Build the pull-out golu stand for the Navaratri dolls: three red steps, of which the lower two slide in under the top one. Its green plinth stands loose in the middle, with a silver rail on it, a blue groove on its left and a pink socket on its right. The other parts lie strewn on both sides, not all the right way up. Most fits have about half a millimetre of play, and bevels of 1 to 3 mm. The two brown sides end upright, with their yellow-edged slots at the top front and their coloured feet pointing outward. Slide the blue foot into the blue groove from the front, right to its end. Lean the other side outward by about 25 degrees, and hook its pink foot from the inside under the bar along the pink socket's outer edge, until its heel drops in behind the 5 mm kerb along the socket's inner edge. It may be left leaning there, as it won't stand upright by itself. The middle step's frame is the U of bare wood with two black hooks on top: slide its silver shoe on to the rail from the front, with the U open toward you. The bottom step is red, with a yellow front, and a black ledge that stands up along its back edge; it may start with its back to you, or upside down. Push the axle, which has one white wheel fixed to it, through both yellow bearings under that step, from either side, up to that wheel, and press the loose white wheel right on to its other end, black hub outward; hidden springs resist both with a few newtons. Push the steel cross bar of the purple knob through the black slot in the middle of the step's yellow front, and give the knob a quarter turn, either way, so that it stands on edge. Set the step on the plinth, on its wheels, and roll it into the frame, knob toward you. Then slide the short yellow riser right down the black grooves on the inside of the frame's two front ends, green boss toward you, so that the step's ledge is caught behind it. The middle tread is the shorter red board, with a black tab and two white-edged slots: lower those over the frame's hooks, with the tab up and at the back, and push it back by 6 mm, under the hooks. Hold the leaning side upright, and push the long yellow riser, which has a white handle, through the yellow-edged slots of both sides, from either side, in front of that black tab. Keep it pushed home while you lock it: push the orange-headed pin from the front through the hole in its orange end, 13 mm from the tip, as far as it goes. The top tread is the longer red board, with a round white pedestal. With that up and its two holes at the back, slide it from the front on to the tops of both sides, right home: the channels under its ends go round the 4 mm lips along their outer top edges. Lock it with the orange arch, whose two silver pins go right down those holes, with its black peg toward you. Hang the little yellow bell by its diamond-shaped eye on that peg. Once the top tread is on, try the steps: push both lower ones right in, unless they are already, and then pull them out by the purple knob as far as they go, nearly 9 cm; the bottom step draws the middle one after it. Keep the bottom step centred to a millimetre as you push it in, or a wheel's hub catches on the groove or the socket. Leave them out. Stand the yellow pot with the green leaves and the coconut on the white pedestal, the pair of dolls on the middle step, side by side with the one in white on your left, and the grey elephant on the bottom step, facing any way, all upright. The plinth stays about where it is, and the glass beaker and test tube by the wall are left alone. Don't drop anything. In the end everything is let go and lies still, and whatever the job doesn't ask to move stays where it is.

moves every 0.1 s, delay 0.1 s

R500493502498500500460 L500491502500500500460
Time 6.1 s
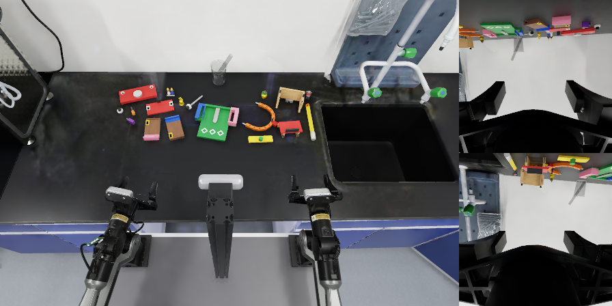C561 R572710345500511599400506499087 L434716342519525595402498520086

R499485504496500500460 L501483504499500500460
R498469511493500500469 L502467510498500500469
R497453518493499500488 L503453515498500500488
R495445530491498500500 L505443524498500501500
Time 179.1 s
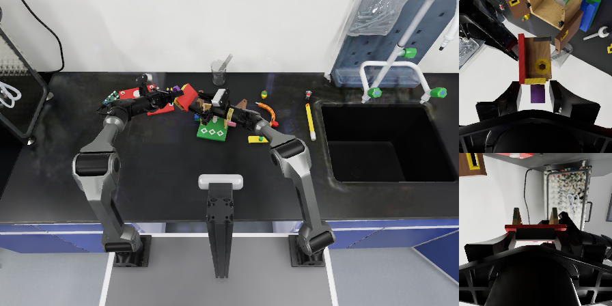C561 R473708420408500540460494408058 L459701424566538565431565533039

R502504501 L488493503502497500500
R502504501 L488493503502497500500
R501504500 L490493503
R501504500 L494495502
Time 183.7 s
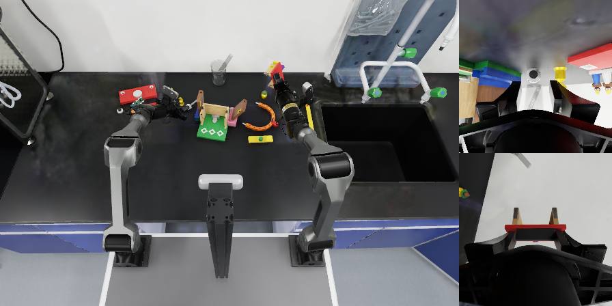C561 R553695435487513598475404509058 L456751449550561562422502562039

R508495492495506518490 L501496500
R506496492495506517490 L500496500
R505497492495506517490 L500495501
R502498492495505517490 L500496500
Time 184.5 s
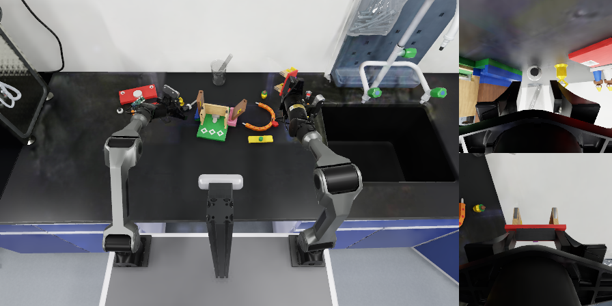C561 R561693427498526597528407525058 L456750449550561562422501562039

R493501490494502517490
R490502490493501516490
R488502489493500517490
R486503489492499517490
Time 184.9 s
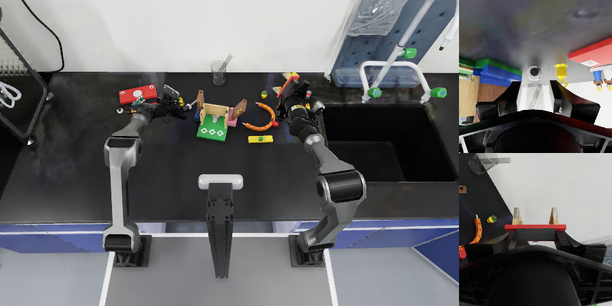C561 R559691423495533594552420530058 L456750449550561562422501562039

R484504488492498517490
R481505486491497516490
R479505485490496516490
R480506483489495516490
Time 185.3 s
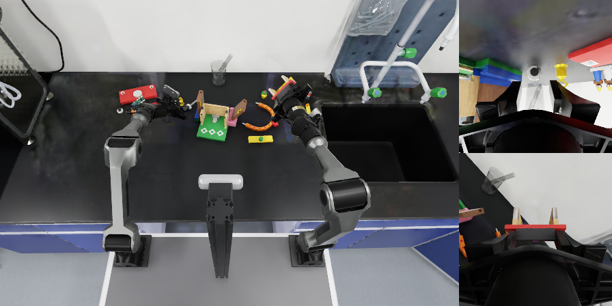C561 R555690417487538592570438536058 L456750449550561562422501562039

R481507481488495516490
R481511478486494516490
R483515476485493515490
R485521476484493515490
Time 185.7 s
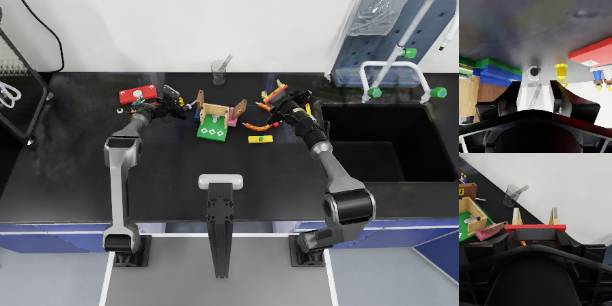C561 R549688409474544586580460545058 L456750449550561562422500562039

R488524477484494513490
R490524484487495509490
R491524487488496508490
R491524489488497509490
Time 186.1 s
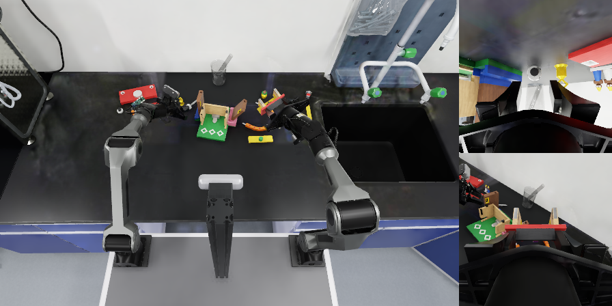C561 R547690402465547581584477550058 L456750449550561562422500562039

R492524490488498508490
R492522494490497506490
R492521495491497505490
R492521495491497505490
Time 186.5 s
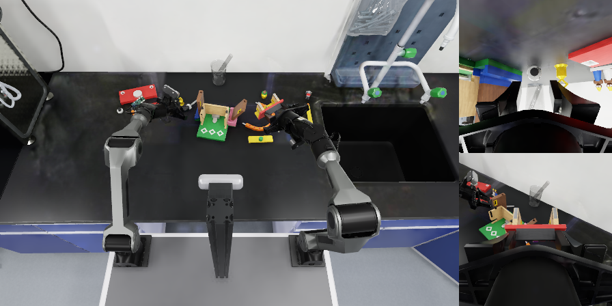C561 R545691399461548578586490550058 L456750449550561562422500562039

R491521494490497505490
R492521495491497504490
R492521495491497505490
R491521495491497505490
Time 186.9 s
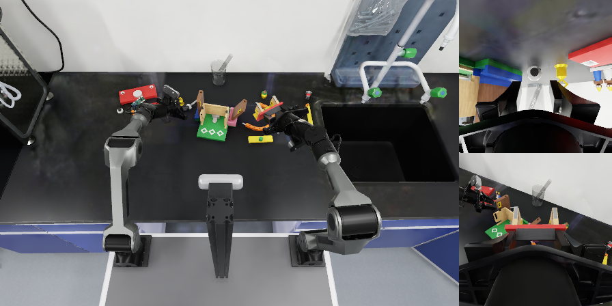C561 R545692397459548578587497549058 L456750449550561562422500562039

R492520496492496503490
R492519497492496501490
R493519498493495500490
R493519499493495500490
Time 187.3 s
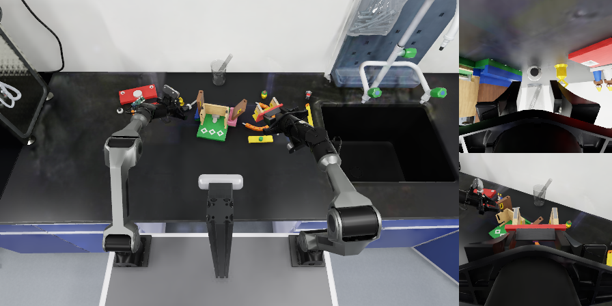C561 R545692396458548577588501548058 L456750449550561562422500562039

R493519499494495499490
R492519499494495499490
R494517500494496499490
R495513500496497499490
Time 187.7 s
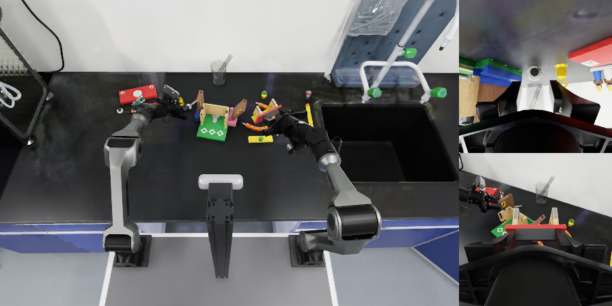C561 R544695396456550574587502550058 L456750449550561562422500562039

R497507500
R499502500
R499500500
hold
